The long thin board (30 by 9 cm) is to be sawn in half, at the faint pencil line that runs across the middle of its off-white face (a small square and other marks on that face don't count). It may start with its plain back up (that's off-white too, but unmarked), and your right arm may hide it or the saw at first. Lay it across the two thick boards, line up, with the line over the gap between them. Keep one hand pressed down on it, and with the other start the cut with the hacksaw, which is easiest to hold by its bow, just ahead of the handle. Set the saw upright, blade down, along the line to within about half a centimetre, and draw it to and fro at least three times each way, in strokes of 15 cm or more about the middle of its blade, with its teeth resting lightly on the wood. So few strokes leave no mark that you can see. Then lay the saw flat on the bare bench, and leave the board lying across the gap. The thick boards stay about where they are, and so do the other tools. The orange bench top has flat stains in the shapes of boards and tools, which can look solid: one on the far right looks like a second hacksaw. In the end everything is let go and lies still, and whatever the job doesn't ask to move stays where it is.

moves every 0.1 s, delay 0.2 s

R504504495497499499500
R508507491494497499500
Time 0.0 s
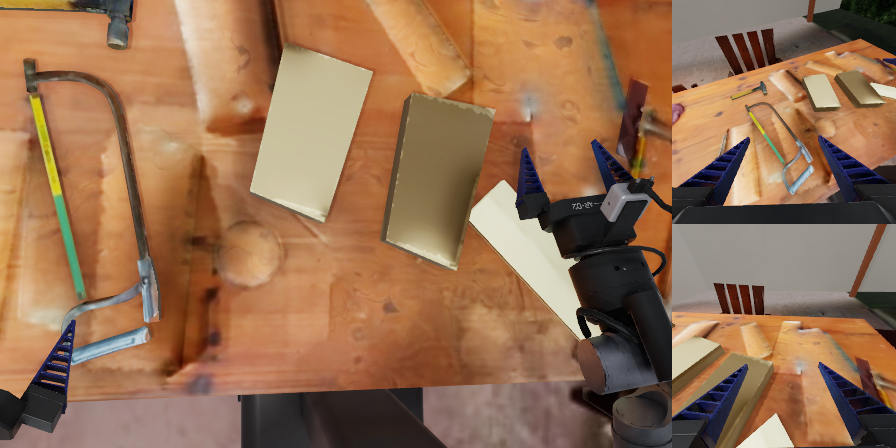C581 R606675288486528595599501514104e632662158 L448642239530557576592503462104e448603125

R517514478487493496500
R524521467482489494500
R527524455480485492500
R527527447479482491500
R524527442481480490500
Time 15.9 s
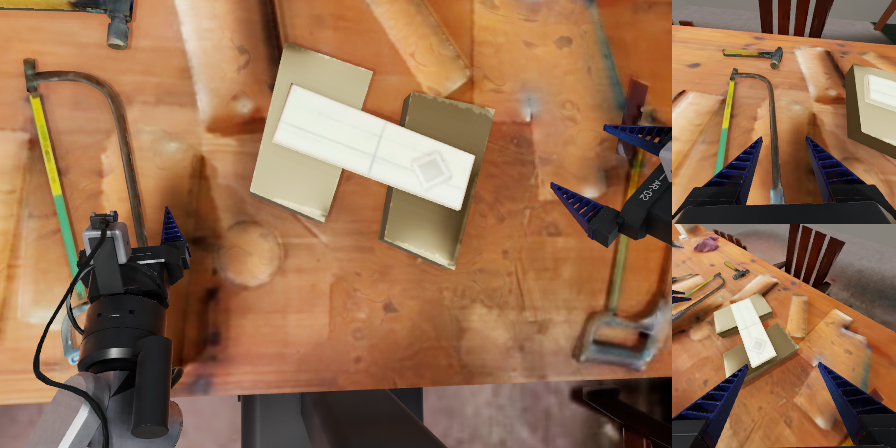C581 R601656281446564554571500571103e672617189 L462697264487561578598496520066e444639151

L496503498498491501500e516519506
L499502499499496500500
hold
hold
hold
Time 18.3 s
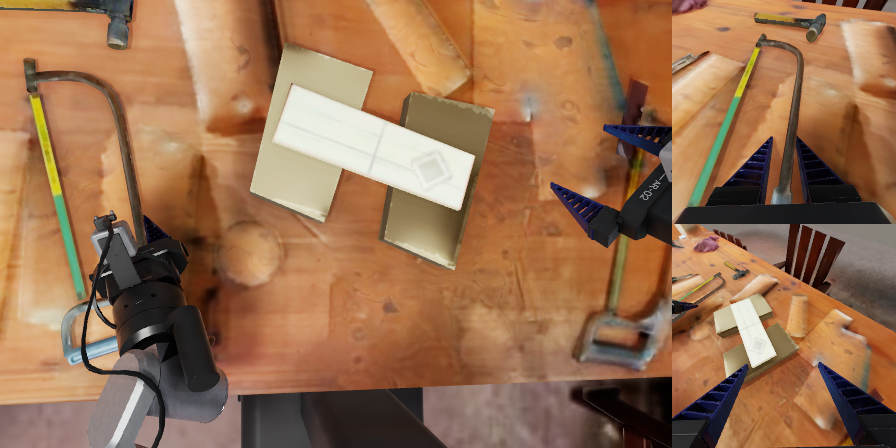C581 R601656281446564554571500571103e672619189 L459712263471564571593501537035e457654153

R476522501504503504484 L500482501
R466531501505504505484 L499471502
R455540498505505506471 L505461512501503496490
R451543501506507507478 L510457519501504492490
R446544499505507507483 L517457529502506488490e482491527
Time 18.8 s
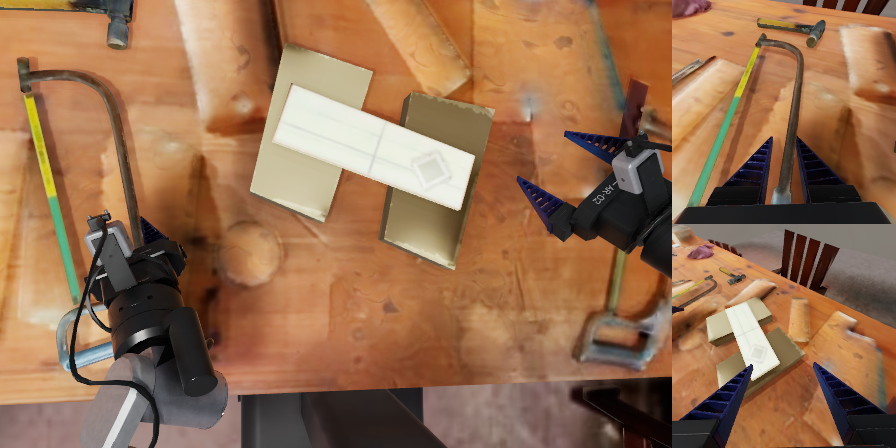C581 R590669283448556564577498564078e664633188 L460704262474568569593498537035e453651156

R447543501504508505492 L524463533500508483490e483491532
R455541501502508503500 L528468529500508480490
R463539501501507503500 L528470525501507480490
R477533500500505502500 L533474516500507479490
R488528497498503501500 L534474511500507478490
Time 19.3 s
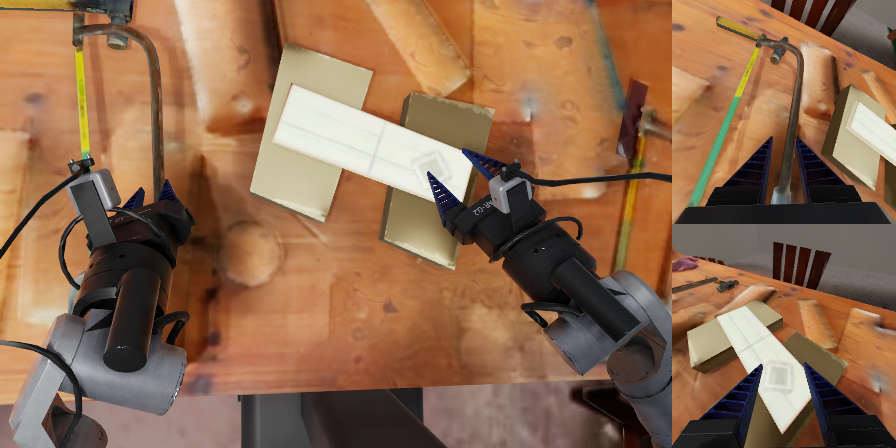C581 R566690284454547576585499552061e641660182 L474688275508572569591466525035e445647167

R497519498 L536477504499506478490
R500513497498500499500 L536478500499505478490
R503511496 L540478495500506477490
R503512496497500498500 L541479491500506477490
R503512496497501499500 L541482486498505477490
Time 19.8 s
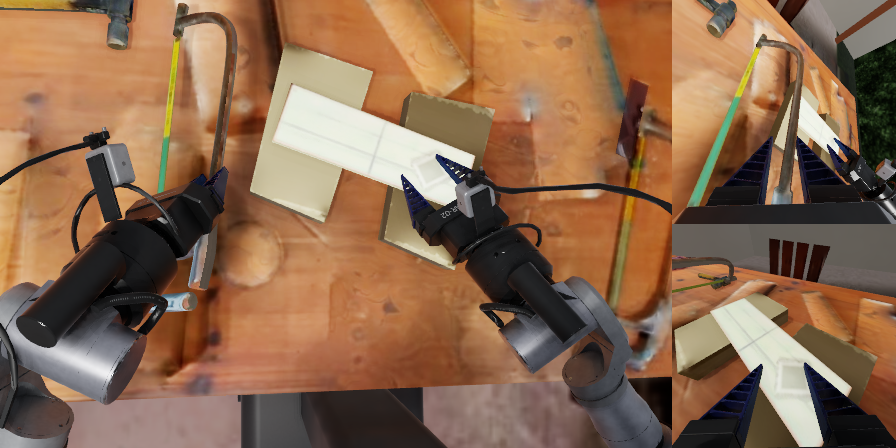C581 R563697284455547576586500550061e633664178 L495677276545562565571431516035e444647170

R503511496497501499500 L542483483498505477490
R503511496497500498500 L544483480498505476490e522520487
R503511496497500498500 L545483477498505476490e525521485
R503511496497500499500 L545484474498505477490
R503511496497501499500 L545484473498505476490
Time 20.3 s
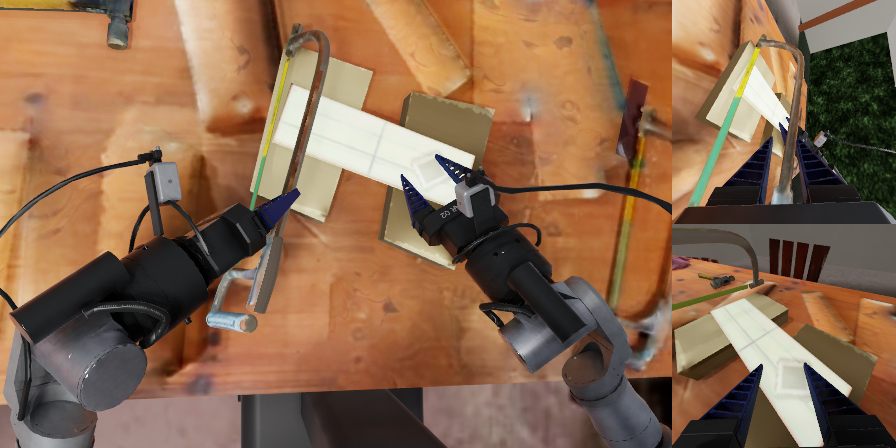C581 R562697284455547576586500550060e633664178 L519668266574537557537408512035e453654166

R503511496497501498500 L540492479498504480490
R504512496497501498500 L533502486498503484490
R504511495 L522511496498501490490
R503511495 L514517503498500494490
R503511495 L506513507
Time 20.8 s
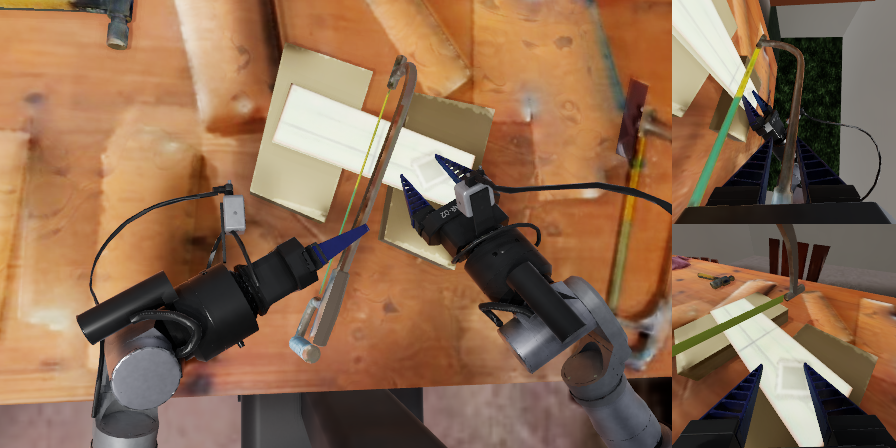C581 R562697284455547576586500550060e633664178 L538667258585513551507401513035e466662160

R504511495 L504507506
R504511495 L502501503
R504511496 L502497501
R504511496 L501496500
R504511495 L501496500
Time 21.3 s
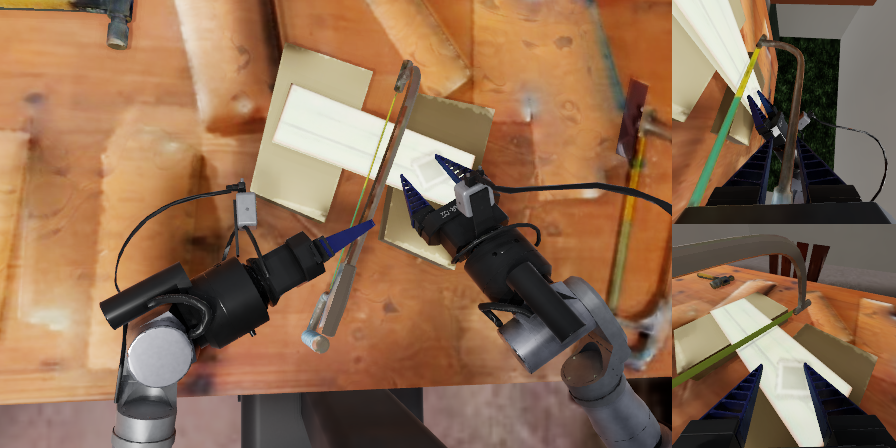C581 R562697284456547576587500550060e633664178 L539673260585512551506401514035e469664161

R504511495 L501496500
R504511495 L501496500
R504511495 L501496500
R504511496 L501497500
R504511496 L500498500
R504511495
R504511495
R504511496
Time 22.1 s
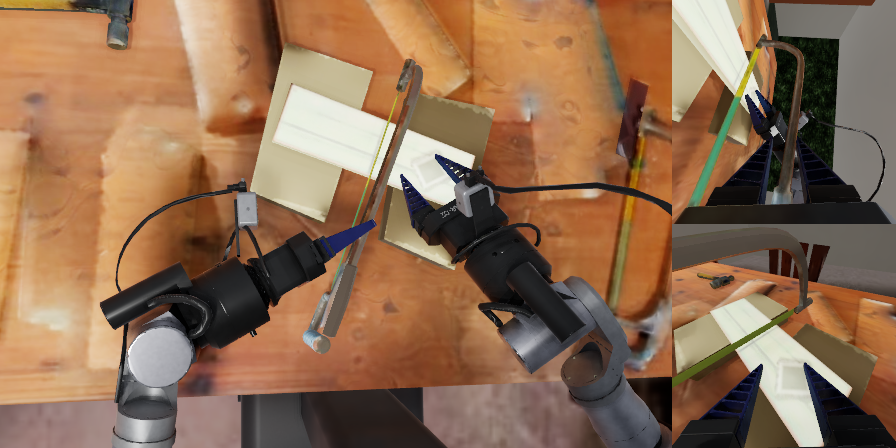C581 R562697284456547576587500550060e633664178 L539672260585511551505401514035e470664161

R504511496
R504511495 L499501500
R504511495 L498502498
R504511496 L498504497
R504511495 L498504497
R504511495 L496506493
R504511496 L495508489
R504511495 L495507488
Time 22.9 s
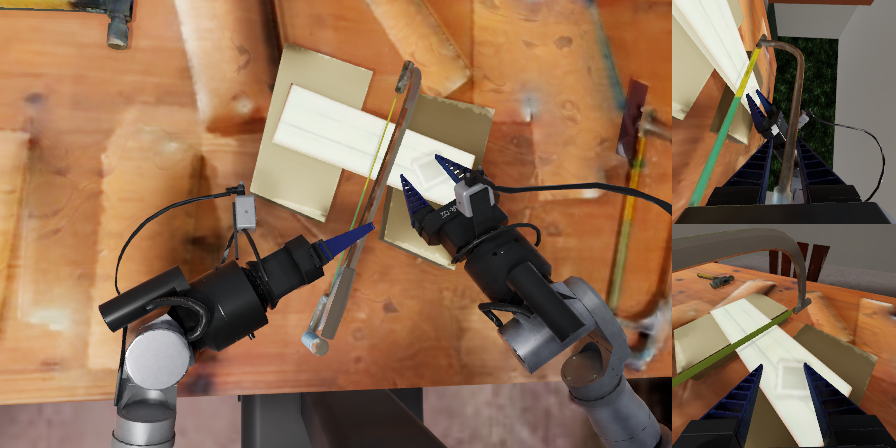C581 R562697284456547576587500550060e633664178 L538672258585511551505401513035e470663159

R504511495 L495505488
R504511496 L497502490
R504511496 L499500493
R504511495 L504500508
R504511495 L509500521
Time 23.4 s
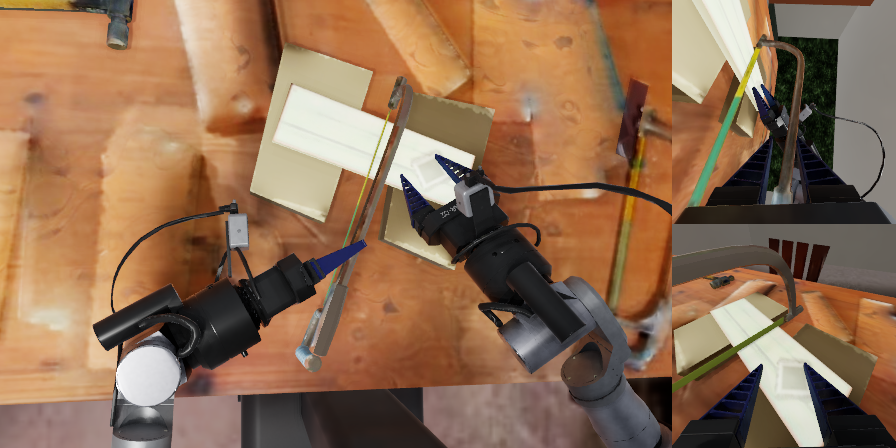C581 R562697284456547576587500550060e633664178 L537674253585511551505401513035e470663157

R504511496 L514500535
R504511496 L517500543
R504511495 L519500549
R504511495 L521501552e506502555
R504511495 L520501551e507498553
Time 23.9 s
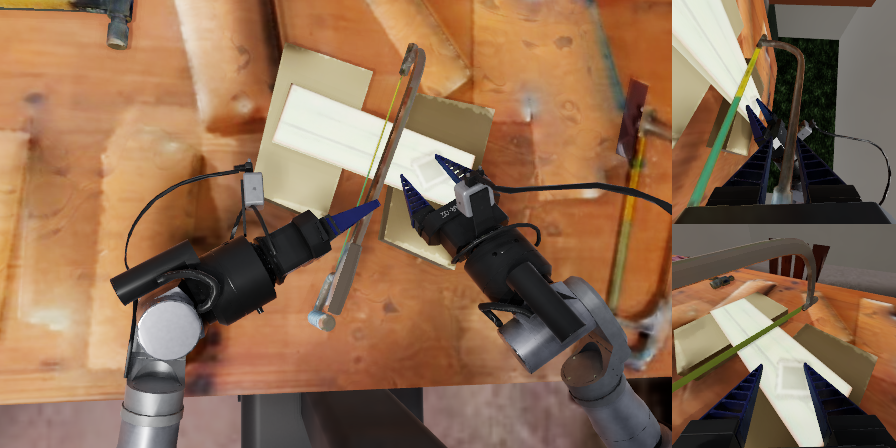C581 R562697284456547576587500550060e633664178 L543674271585511551505401513035e472665173

R504511495 L518501548
R504511496 L514501539
R504511496 L512502531
R504511495 L501502505
R504511495 L492501482
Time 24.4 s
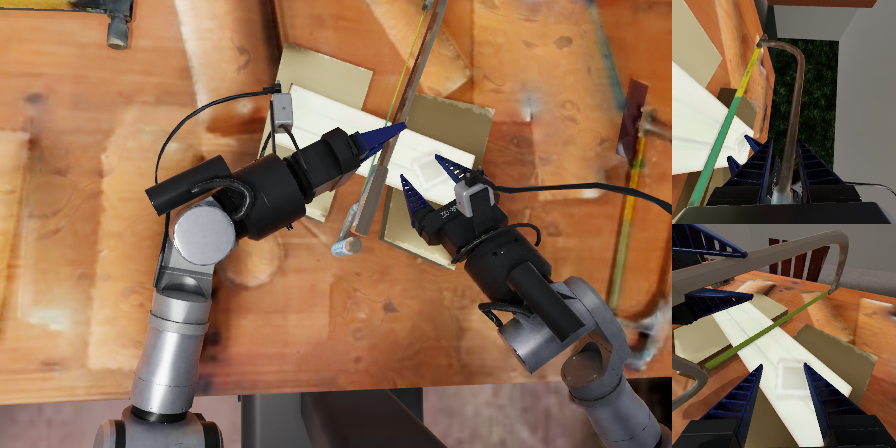C581 R562697284456547576587500550060e633664178 L551674294585511551505401513035e475665191

R504511496 L485503464
R504511496 L482502457e478501457
R504511495 L480503451e478498450
R504511495 L479503448
R504511495 L480503449
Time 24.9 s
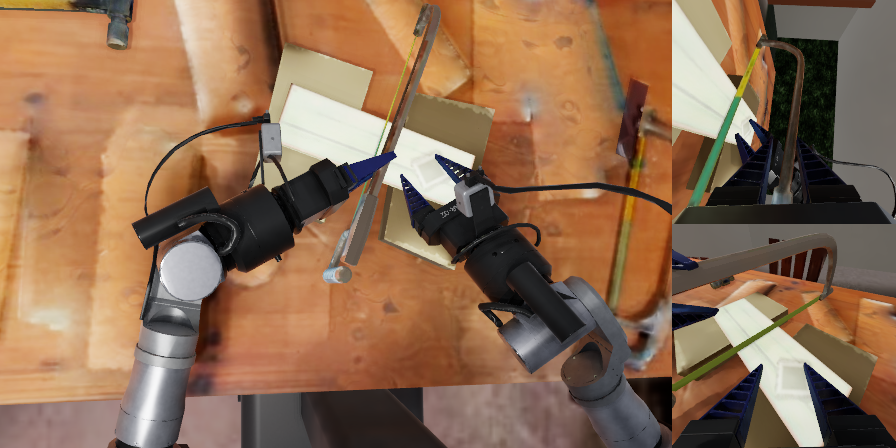C581 R562697284456547576587500550060e633664178 L545674277585510551504401513035e471665179

R504511496 L481503453499499501490
R504511496 L485502461
R504511495 L488501467
R504511495 L498501494500501500490
R504511496 L507500517
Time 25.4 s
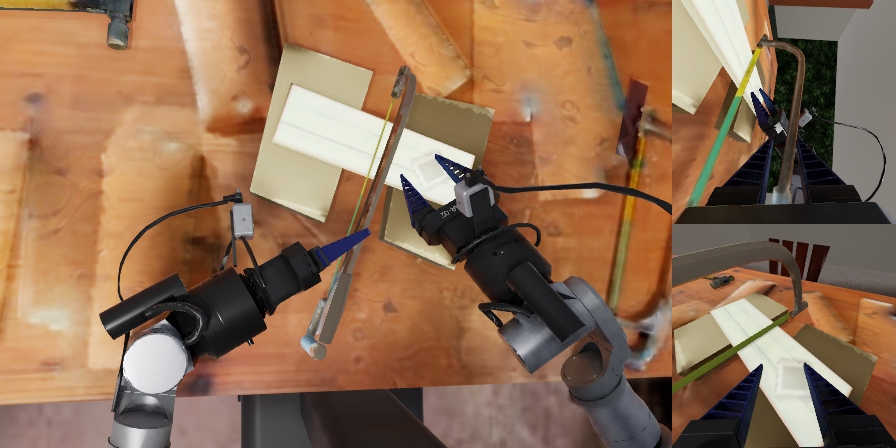C581 R562697284456547576587500550060e633664178 L537674254585511552504401514035e467662160

R504511496 L514499535
R504511495 L517500542
R504511495 L519501549
R504511496 L520501552
R504511496 L520500551
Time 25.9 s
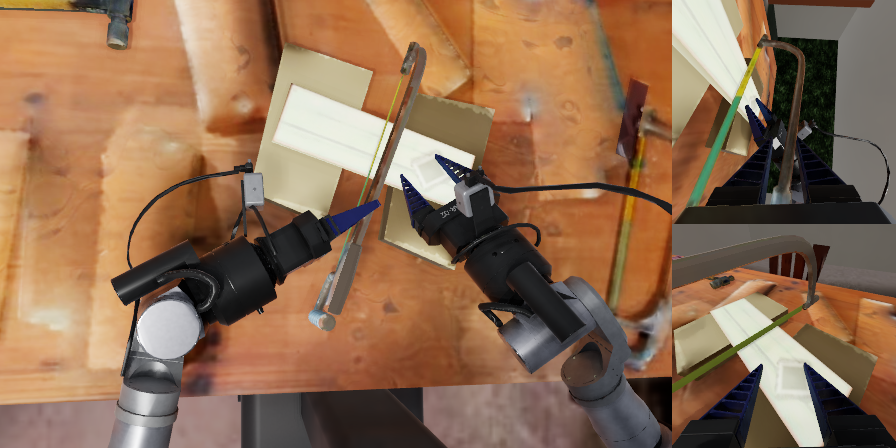C581 R562697284456547576587500550060e633664178 L543674271585510551504401513035e469664173

R504511495 L518500548
R504511495 L515501539
R504511496 L512501532
R504511496 L501502505
R504511495 L492501482
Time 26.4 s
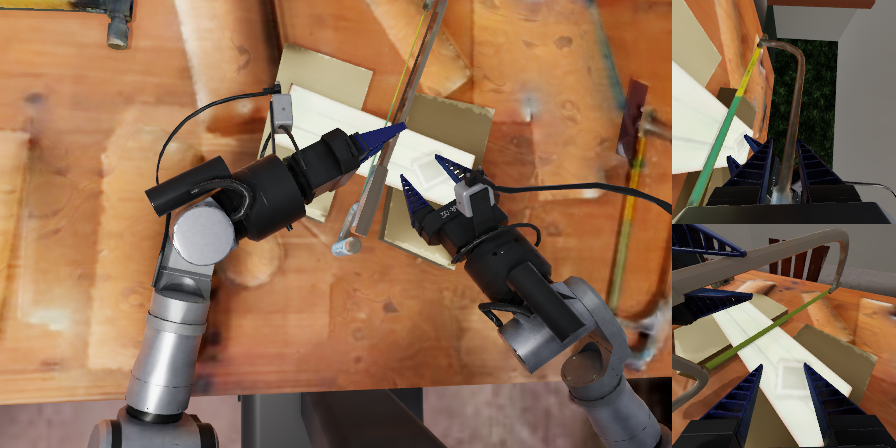C581 R562697284456547576587500550060e633664178 L551674294585510551504401513035e474665191

R504511495 L485504465
R504511496 L482502457
R504511496 L480503451
R504511495 L479504448499499501490
R504511495 L479504449
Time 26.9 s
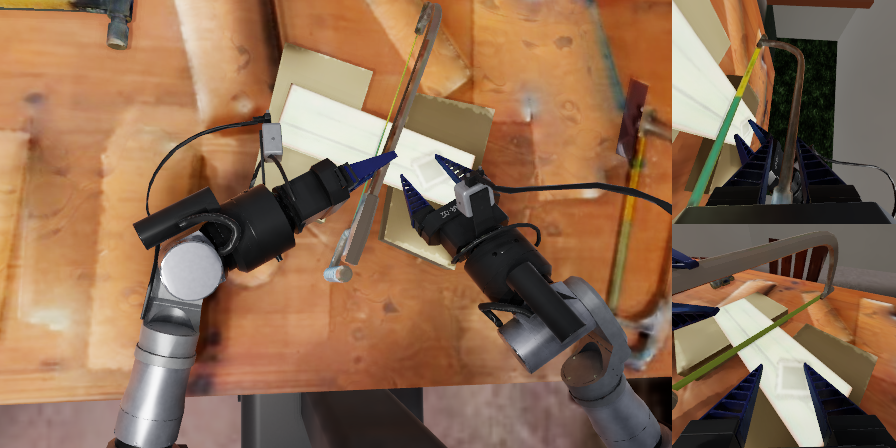C581 R562697284456547576587500550060e633664178 L545674276585510551503401513035e470665179

R504511496 L481503452e486488452
R504511496 L485502461e490488463
R504511495 L488501468500501501490
R504511495 L493501482
R504511496 L498501495
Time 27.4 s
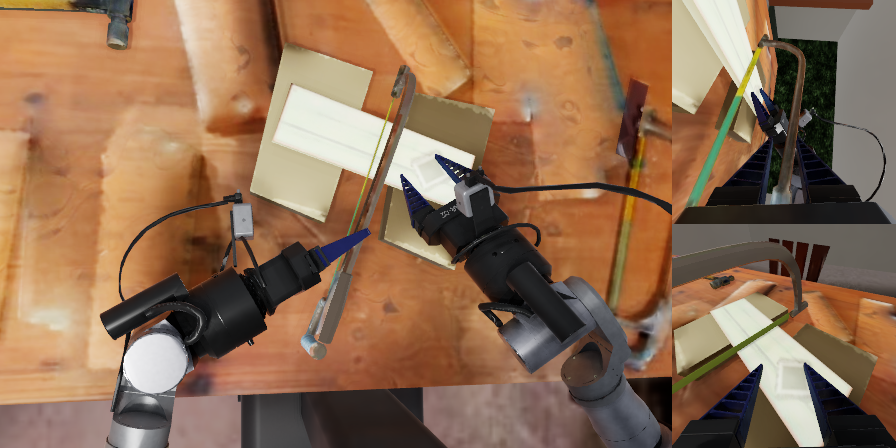C581 R562697284456547576587500550060e633664178 L537674254585510552504401513035e466661158

R504511496
R504511495
R504511495
R504511496
R504511496
R504511495
R504511495
R504511496
R504511496
R504511495
R504511495
R504511496 L505500510
R504511496 L509499520
R504511495 L514499534
R504511495 L517500542
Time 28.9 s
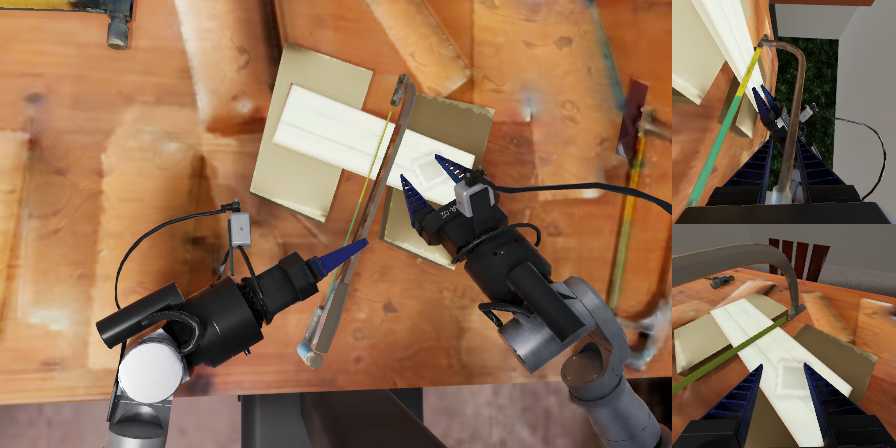C581 R562697284456547576587500550060e633664178 L538674257585511551505401513035e466661160

R504511496 L519499549
R504511496 L520500553
R504511495 L519500552
R504511495 L518500549
R504511496 L515500539
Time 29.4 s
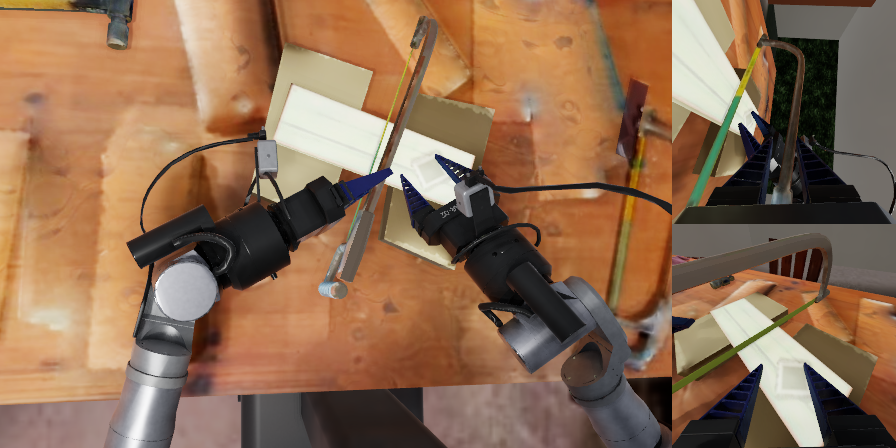C581 R562697284456547576587500550060e633664178 L547674282585511551505401513035e470665182

R504511496 L512501531
R504511495 L502501505
R504511495 L494501482
R504511496 L486503465
R504511496 L482502457
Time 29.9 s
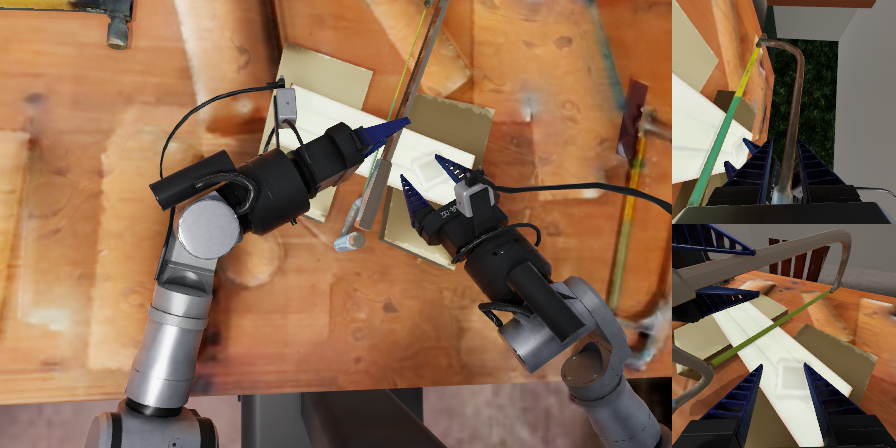C581 R562697284456547576587500550060e633664178 L550674290585511551504401513035e473664190

R504511495 L480503451
R504511495 L479503448499499500490
R504511496 L480502450
R504511496 L481503452
R504511495 L485502461
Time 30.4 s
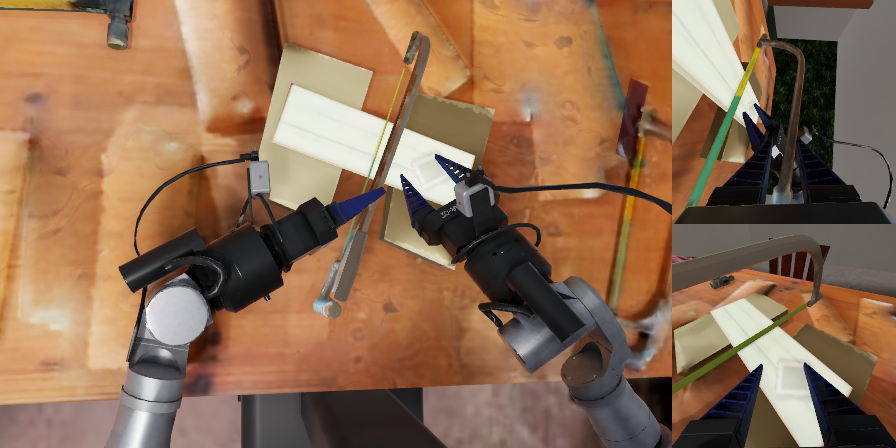C581 R562697284456547576587500550060e633664178 L541674265585510552504401513035e467663169

R504511495 L488500469
R504511496 L498499494500501500490
R504511496 L507499517
R504511496 L514499535
R504511495 L517500543
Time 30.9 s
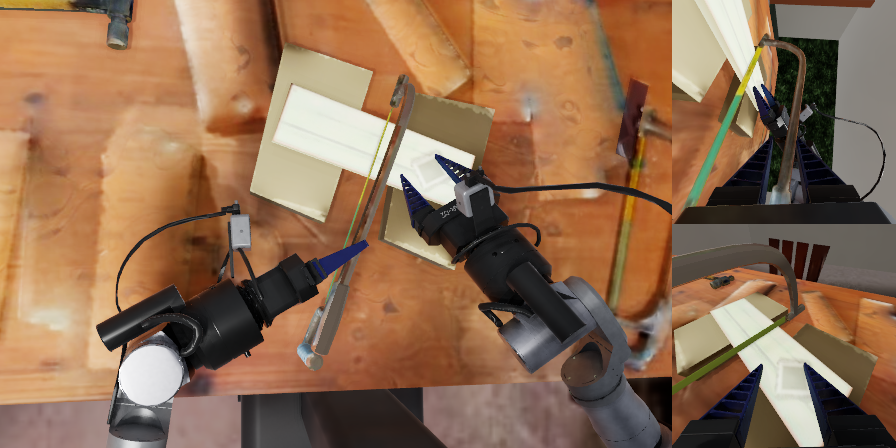C581 R562697284456547576587500550060e633664178 L538674256585511551504401514035e466661160

R504511495 L519500550
R504511496 L520500554
R504511496 L519500552
R504511495 L518500548
R504511495 L515500539
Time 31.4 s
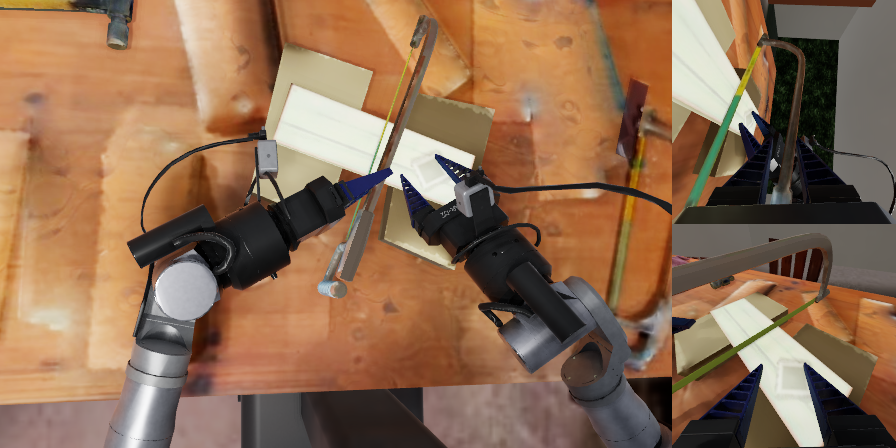C581 R562697284456547576587500550060e633664178 L547674282585511551504401513035e469665182

R504511496 L512501532
R504511496 L502501505
R504511496 L493501482
R504511495 L486503465
R504511495 L483502457
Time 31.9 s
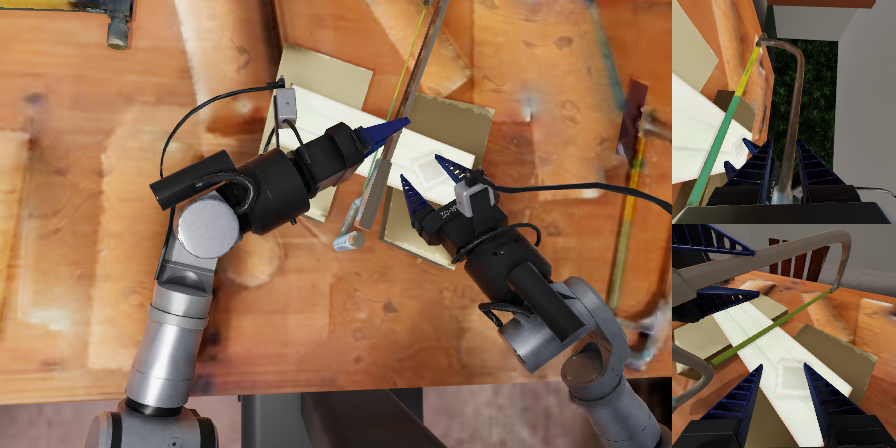C581 R562697284456547576587500550060e633664178 L550674290585511551504401513035e473664191

R504511496 L480502451500499501490
R504511496 L479503448
R504511496 L480503450
R504511496 L481503452
R504511496 L484502461
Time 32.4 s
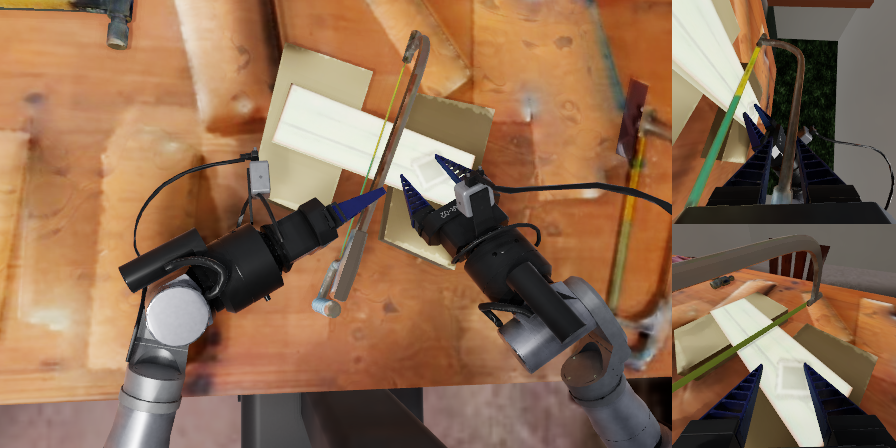C581 R562697284456547576587500550060e633664178 L541674265585511552505401513035e467663168

R504511496 L488500469
R504511496 L494500484
R504511496 L498500495
R504511496
R504511496
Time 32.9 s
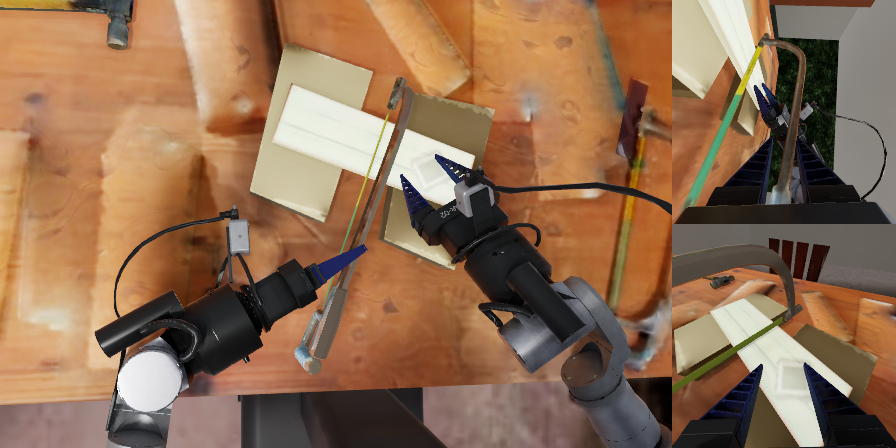C581 R562697284456547576587500550060e633664178 L537675252585511552505401513035e465659154

R504511496
R504511496
R504511496
R504511496
R504511496
R504511496
R504511496
R504511496
R504511496
R504511496 L500497500
R504511496 L500494500
R504509496 L499486501
R504506495 L497479501501500501490
R507497494 L492477502506501505490
R509489494 L487480502509502509490
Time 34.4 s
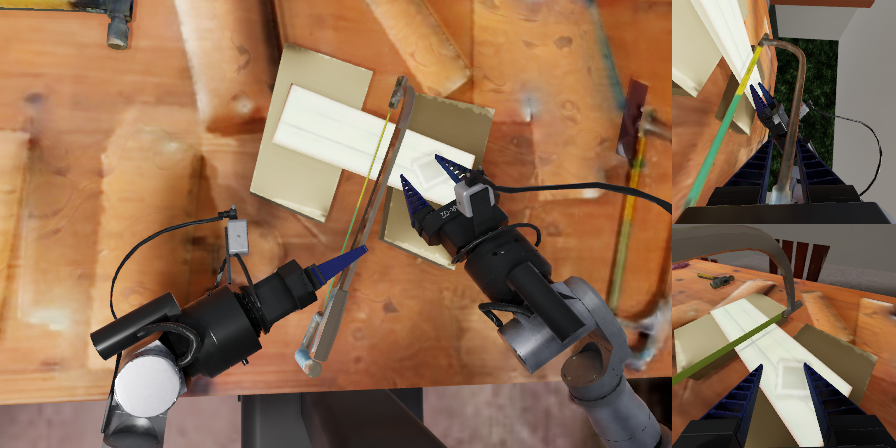C581 R563697283456548576587500550060e634664178 L536669252585511552505401513035e462658154

R515478493 L479490504512503513490
R519468492 L474498505514503516490
R524469491 L470504506514502518490
R525471490 L469506505515502519490
R524477489501500500523 L468509505514502519490
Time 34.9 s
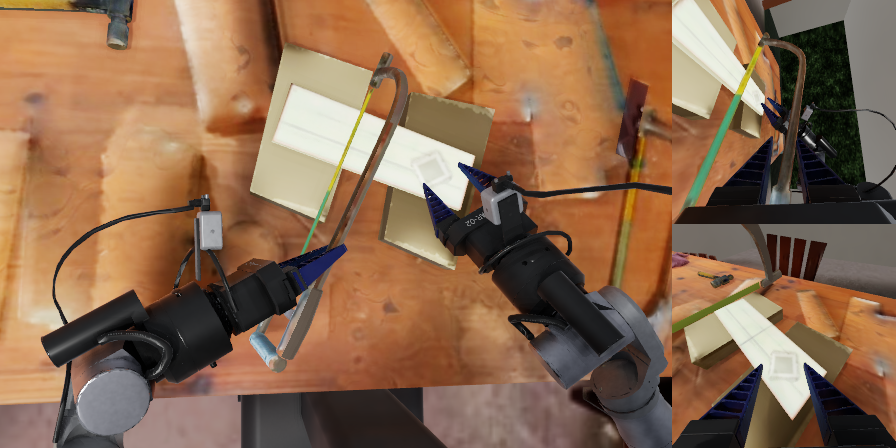C581 R571688279457550575587500550060e641660176 L525665253583522551530405491035e454653155

R522481490501500500523 L467511506513501519490
R519486492501500501532 L466513505512500520490
R516487494501500501522 L465515505511499520490
R511492496501500500511 L464516504510499520490
R506493498 L463518504510498521490
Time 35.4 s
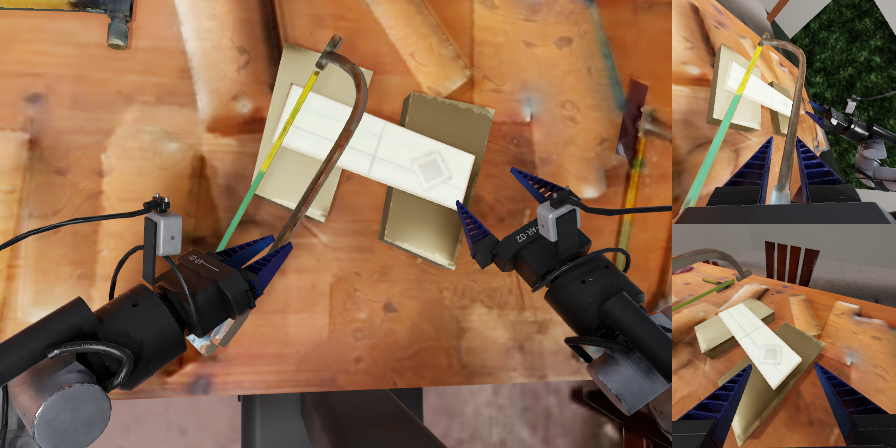C581 R583680274456550575586501550102e651653172 L508672255573539556562427470035e449647152

R502496499 L463520505509496521490
R500497501 L463522504508495521490
R499497501 L462524503507495522490
R499497501 L462526503507493521490
R499498501 L464528503506492520490
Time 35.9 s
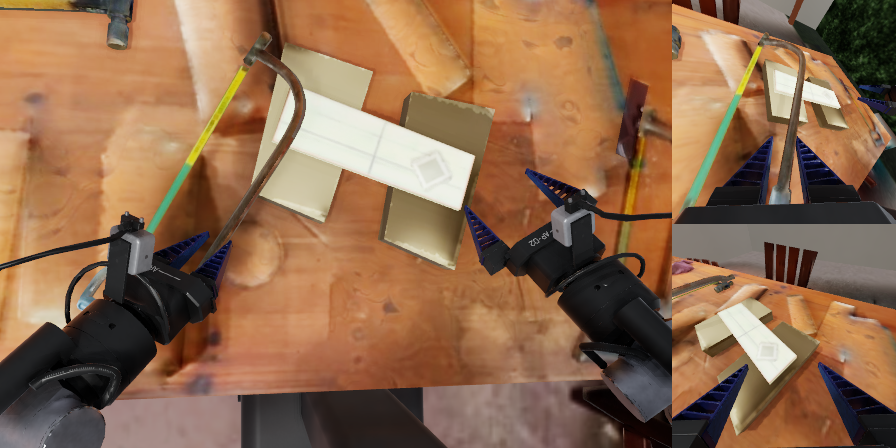C581 R584679273456550575587500550103e654651170 L488684256549557566587463467035e450643145

R500498501 L465531501504491520490
R500497501 L471531501504492516490
R500498501 L478532501503494512490
R500498501 L485531501501496507490
R499498500 L493528501501497503490
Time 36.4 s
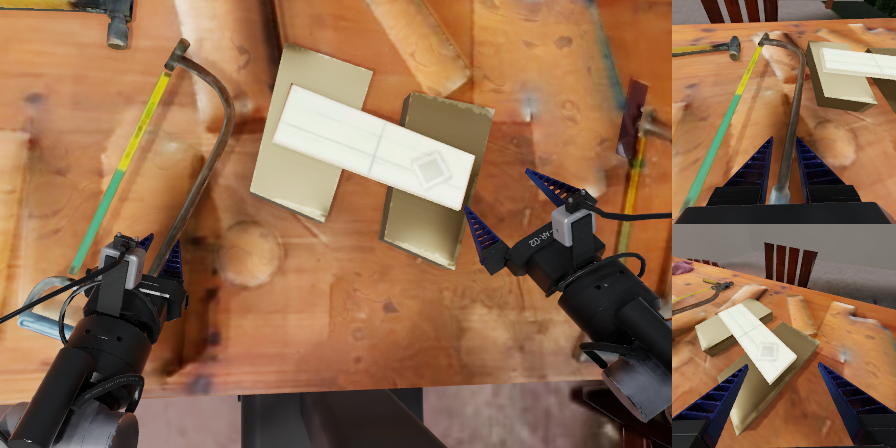C581 R584679273456550575586500550103e654651170 L471701256519563575597497478035e457646139

R499498500 L497520502
R499498501 L499516501
R499498501 L499508503
L499505502
L499501502501500500531
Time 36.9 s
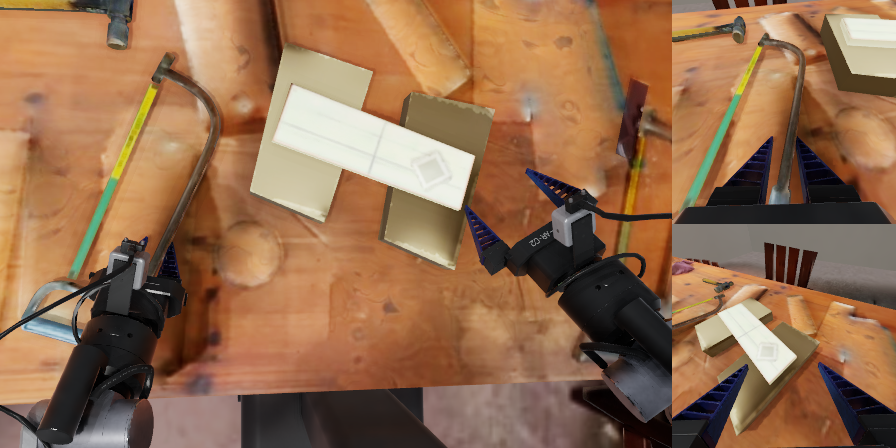C581 R584679273456550575587500550103e654651170 L469711255516564575598499480035e462650139

L499500502500500500531
L499500502500500501525
L499500501500500501507
L499495500
L499490499
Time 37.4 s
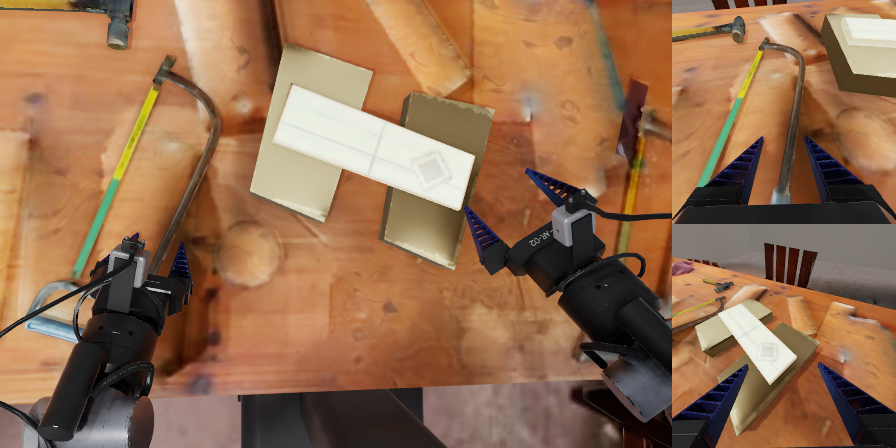C581 R584678273456550575587500550103e654651170 L469711256516563576598499480064e462650140

L498478499500500501513
L498468499500500501513
L498462500500500501533
L498461500500500501528
L498471500500500501515
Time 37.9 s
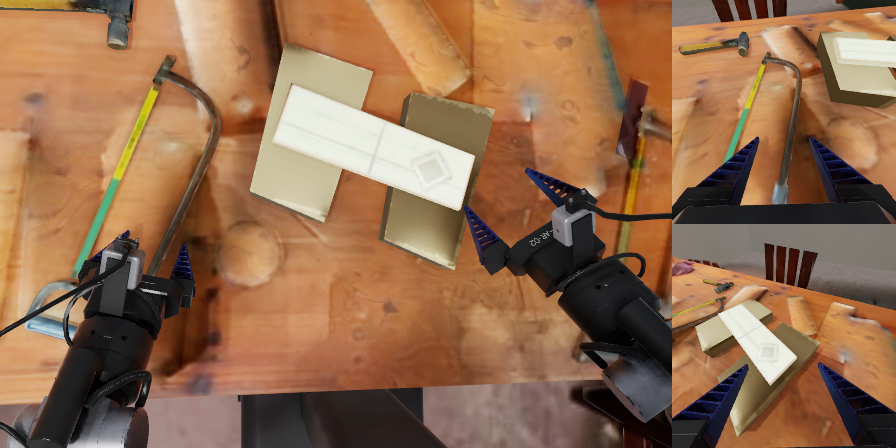C581 R584678273456549575586500550103e654651170 L470697256516563576598499480089e460648139

L498483500
L497494499
L497499500
L498502499
L498502499
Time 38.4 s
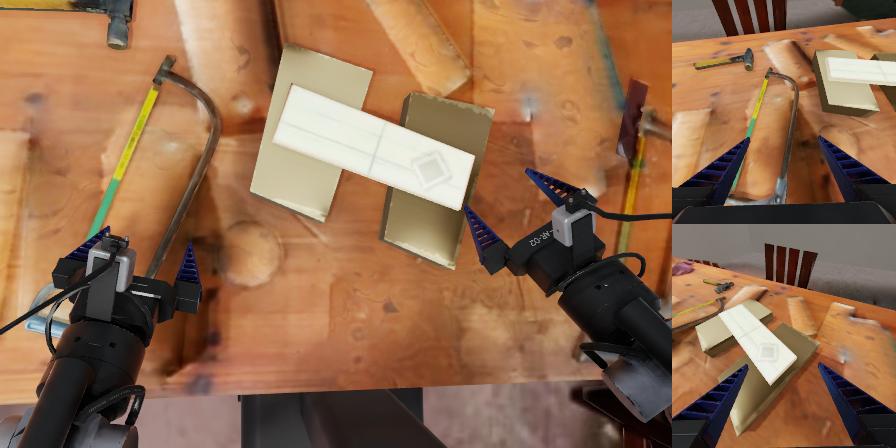C581 R584678273456549575586500550103e654651170 L469688256516563576598499480103e457645139

L498502499
L498502499
L498502499
L498502500
L499502500
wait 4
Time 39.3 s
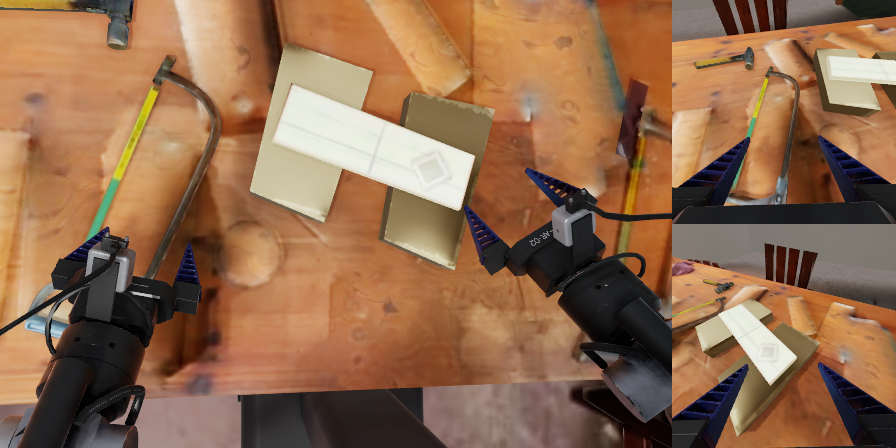C581 R584678273456549575586500550103e654651170 L469688256516563576598500480103e457645139

hold
hold
hold
hold
hold
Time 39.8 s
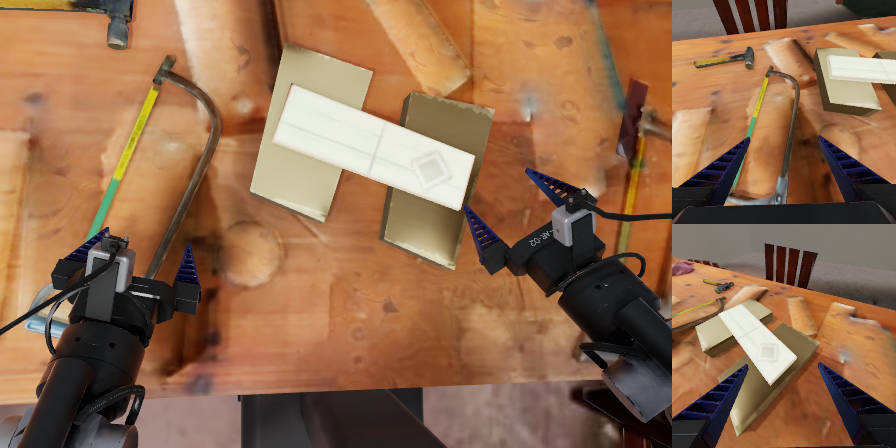C581 R584678273456549575586500550103e654651170 L469689256516563576598500480103e457645139

hold
hold
hold
hold
hold
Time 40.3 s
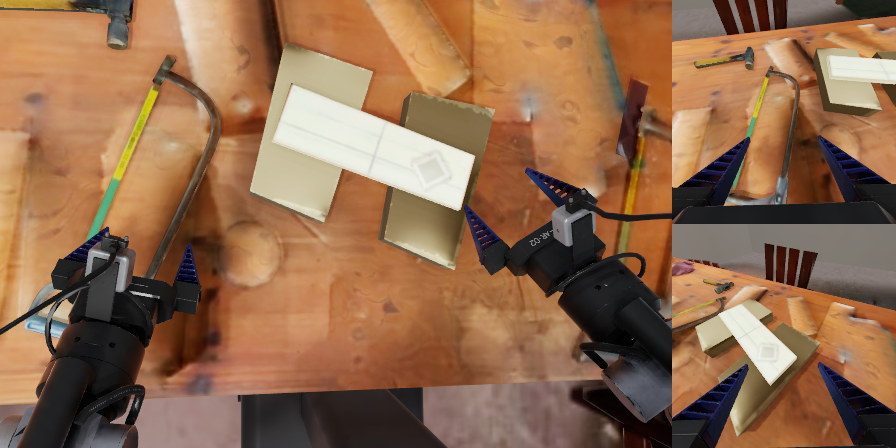C581 R584678273456549575586500550103e654651170 L469689256516563576598500480103e457645139

done
